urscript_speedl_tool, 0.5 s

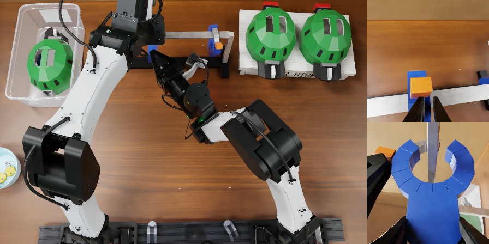R -74 742 426, -60 -9 79, 0 99 12, 42. L -75 678 481, 20 71 67, 98 -18 -10, 10. Camera 894, 0 95 31, 100 0 0

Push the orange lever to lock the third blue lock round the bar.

speedl(in_tool([-0.002, -0.011, 0.001, 0.05, 0.00, -0.01]), a=5) # right
rq_move(255) # right
speedl(in_tool([0.018, -0.008, 0.046, 0.03, -0.03, -0.01]), a=5) # left
rq_move(229) # left
